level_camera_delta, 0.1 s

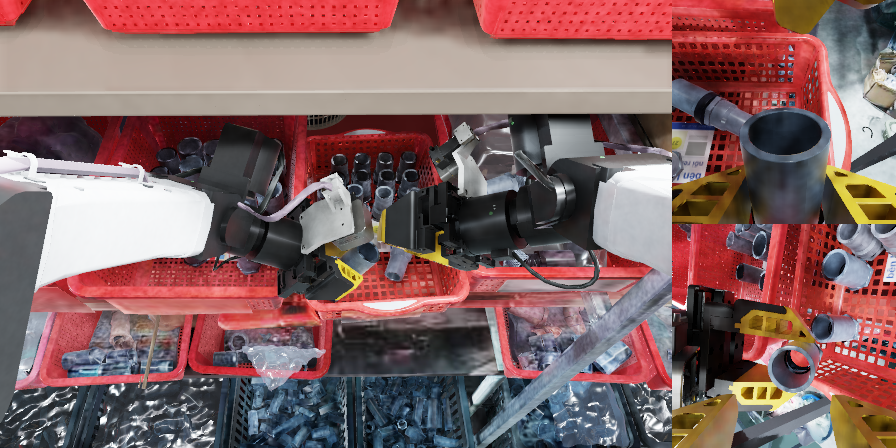R 73 439 295, -74 62 25, 67 72 19, 46. L 20 503 300, 80 59 7, 8 0 -100, 33. Camera 617, 0 81 58, 100 0 0

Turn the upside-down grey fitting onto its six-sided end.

R501510496497501499501 L501494500502500499467
